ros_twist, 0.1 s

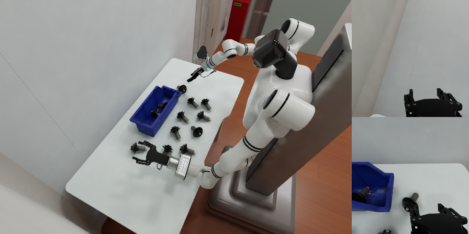R 436 -251 116, 60 -5 -80, -5 -100 2, 52. L 443 371 201, 94 16 29, 9 -97 24, 62. Camera 127 691 971, 25 -56 -79, -92 -40 0

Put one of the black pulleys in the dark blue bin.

right_twist: {linear: {x: -0.107, y: 0.262, z: -0.008}, angular: {x: 0.10, y: 0.62, z: -1.19}}
right_gripper: {position: 0.052}
left_twist: {linear: {x: 0.000, y: 0.000, z: 0.000}, angular: {x: 0.00, y: 0.00, z: 0.00}}
left_gripper: {position: 0.062}
